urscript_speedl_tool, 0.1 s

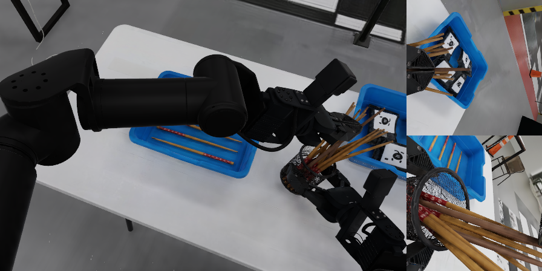R 240 741 309, -35 41 84, 91 36 20, 86. L 310 607 333, 84 51 17, 27 -13 -95, 6. Camera 835, 0 89 46, 100 0 0

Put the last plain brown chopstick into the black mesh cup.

speedl(in_tool([0.000, 0.000, 0.000, 0.00, 0.00, 0.00]), a=5) # right
rq_move(148) # right
speedl(in_tool([-0.023, 0.003, -0.002, 0.02, 0.01, 0.05]), a=5) # left
rq_move(210) # left
